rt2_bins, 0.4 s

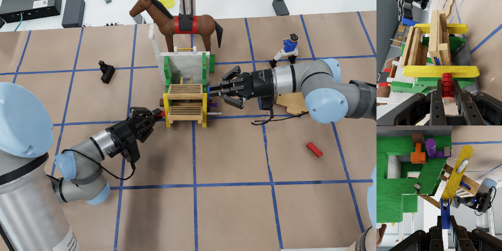R 554 -67 178, 4 96 -26, -100 4 0, 15. L 529 110 90, 61 -73 -30, -43 2 -90, 20. Camera 175 -20 791, 40 4 -91, -2 -100 -5

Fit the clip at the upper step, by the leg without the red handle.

0 128 128 126 128 128 128 254 128 128 128 128 128 128 255
